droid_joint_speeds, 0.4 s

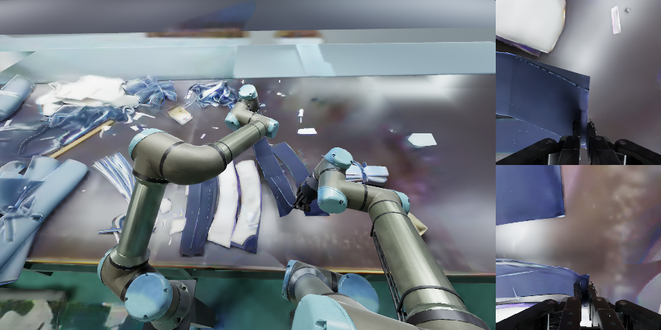R joints 74 -112 135 -110 -75 -102, 330 -186 155, 1 26 -96, -100 6 0, 9. L joints 58 -47 63 -124 -92 27, 781 -43 160, 25 -18 -95, 84 53 12, 9. Camera -93 1 915, 65 2 -76, 1 -100 -2

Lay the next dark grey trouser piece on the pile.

[-0.14, 0.06, -0.04, 0.03, -0.02, -0.20, 0.99, -0.04, 0.06, -0.09, 0.01, 0.03, -0.07, 1.00]
